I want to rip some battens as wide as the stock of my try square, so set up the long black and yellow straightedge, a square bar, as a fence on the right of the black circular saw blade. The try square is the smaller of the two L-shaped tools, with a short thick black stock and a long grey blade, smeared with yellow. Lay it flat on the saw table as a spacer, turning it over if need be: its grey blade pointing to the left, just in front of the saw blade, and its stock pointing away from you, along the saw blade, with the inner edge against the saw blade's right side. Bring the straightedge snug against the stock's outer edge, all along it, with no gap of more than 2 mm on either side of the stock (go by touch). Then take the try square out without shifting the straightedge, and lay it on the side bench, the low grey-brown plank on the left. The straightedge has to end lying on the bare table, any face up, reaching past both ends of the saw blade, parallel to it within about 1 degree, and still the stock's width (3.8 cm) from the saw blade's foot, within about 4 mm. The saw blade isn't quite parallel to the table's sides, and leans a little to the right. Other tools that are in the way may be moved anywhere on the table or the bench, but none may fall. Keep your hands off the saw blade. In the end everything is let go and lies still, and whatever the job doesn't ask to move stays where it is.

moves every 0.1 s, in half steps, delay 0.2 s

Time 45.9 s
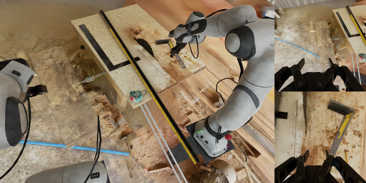C558 R595722467492599506577503564062e621589368 L415651330480588544592502538088e471610190

R428496475506512500500
R418494474508512501500
R434496477506510500500
R430496476506510500500
R428496475506510500500
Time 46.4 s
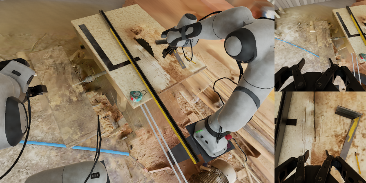C558 R580721463489599510580503560062e618588365 L415651330480588544592502538088e471610190

R418496474508512501500
R434496477506510500500
R430498476506510502500
R428498477506510502500
R419498476508512501500
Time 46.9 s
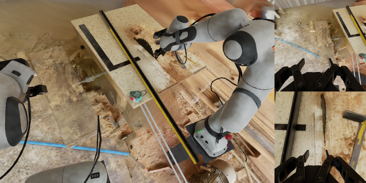C558 R567721458488598514582503557062e615588362 L415651330480588544592502538088e471610190

R433500481506510500500
R427502479506510500500
R424504482506512500500
R415506483508512501500
R430508488506510500500
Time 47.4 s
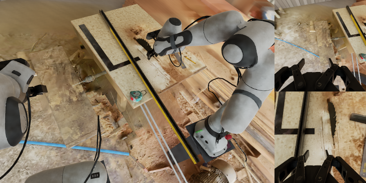C558 R553719454486597517585503553062e612588360 L415651330480588544592502538088e471610190

R427510491506510500500
R431512497507510498500
R434510500507510498500
R438512502507508498500
R450512504507508498500
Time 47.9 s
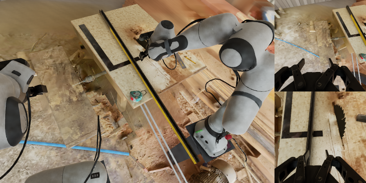C558 R540718449484596521587504549062e608589358 L415651330480588544592502538088e471610190

R459512507505508498500
R467512510505506498500
R471510511505506498500
R473510510505506498500
R474510508505506498500
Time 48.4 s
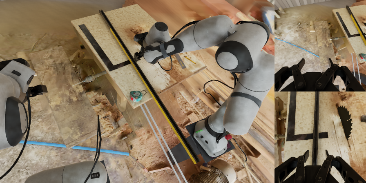C558 R533718448483596523588504547062e605591357 L415651330480588544592502538088e471610190

R472510507505506498500
R477512507504504495500
R482512509504504495500
R486512510504504495500
R490512511503504497500
